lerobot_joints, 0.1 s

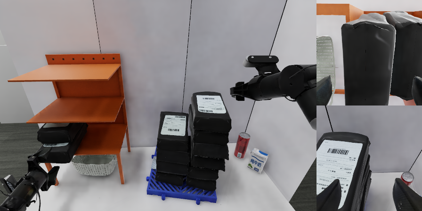R joints 0 80 -106 -1 59 -1, 395 -312 479, 88 -1 -48, 0 -100 1, 55. L joints 30 88 -23 30 -65 -105, 376 377 227, 100 -2 -2, 2 1 100, 89. Camera -90 -22 683, 89 -2 -45, -3 -100 -1
{"right_j1.pos": 0.3, "right_j2.pos": 79.8, "right_j3.pos": -106.3, "right_j4.pos": -0.8, "right_j5.pos": 58.6, "right_j6.pos": -0.7, "right_grip.pos": 55, "left_j1.pos": 30.0, "left_j2.pos": 88.2, "left_j3.pos": -22.5, "left_j4.pos": 30.5, "left_j5.pos": -64.8, "left_j6.pos": -105.2, "left_grip.pos": 89}

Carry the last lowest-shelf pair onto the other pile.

{"right_j1.pos": 0.3, "right_j2.pos": 79.8, "right_j3.pos": -106.3, "right_j4.pos": -0.8, "right_j5.pos": 58.6, "right_j6.pos": -0.7, "right_grip.pos": 55, "left_j1.pos": 27.2, "left_j2.pos": 90.9, "left_j3.pos": -26.0, "left_j4.pos": 27.6, "left_j5.pos": -62.9, "left_j6.pos": -103.8, "left_grip.pos": 90}
